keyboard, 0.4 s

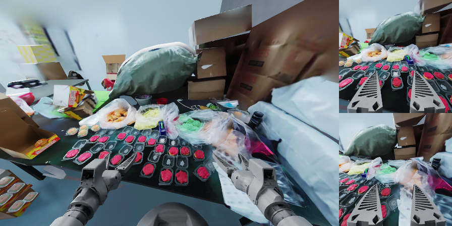R 288 445 297, 1 37 93, 100 1 -1, 119. L -234 443 299, 0 35 93, 100 2 -1, 119. Base. Camera 657, 0 54 84, 100 0 0

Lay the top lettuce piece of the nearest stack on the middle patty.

L> x1 B 17 10 -0.3
